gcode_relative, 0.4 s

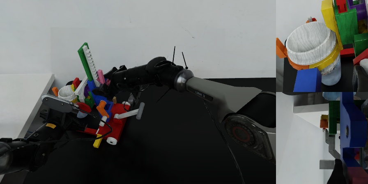R 433 168 229, 24 88 -42, -96 26 0, 56. L 376 262 171, 88 -11 -45, -24 -94 -25, 12. Camera 20 25 635, 68 3 -73, -1 -100 -4

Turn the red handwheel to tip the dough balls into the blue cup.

T1 G91 G1 X0.2 Y0.6 Z0.0 A0.0 B0.0 C0.0 S14.9
T2 G91 G1 X0.5 Y0.3 Z-7.1 A0.0 B-0.4 C-0.3 S5.2
